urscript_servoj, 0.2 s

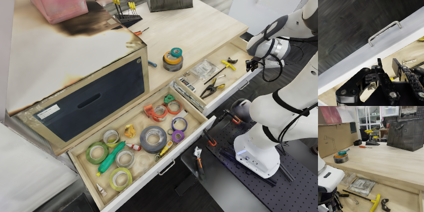R joints -58 13 3 -142 5 163 -26, 294 -419 -5, 11 -9 -99, 58 82 -1, 28. Camera 72 540 800, 41 -35 -84, -65 -76 0
servoj([-1.0151, 0.2248, 0.0498, -2.4765, 0.0902, 2.8435, -0.4539])
rq_move(173)

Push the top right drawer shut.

servoj([-1.1208, 0.1548, 0.0910, -2.5785, 0.1467, 2.8359, -0.7800])
rq_move(175)
